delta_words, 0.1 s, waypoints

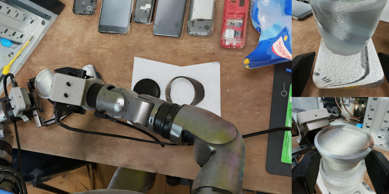R -392 607 73, -96 17 23, 23 0 97, 52. L -417 685 64, 88 33 35, 37 0 -93, 82. Camera 709, -31 95 7, 95 31 0

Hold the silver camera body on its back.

R right 2 down 7 near 2 tipright 1 close 22 L right 6 down 6 near 2 tipnear 1 cw 1
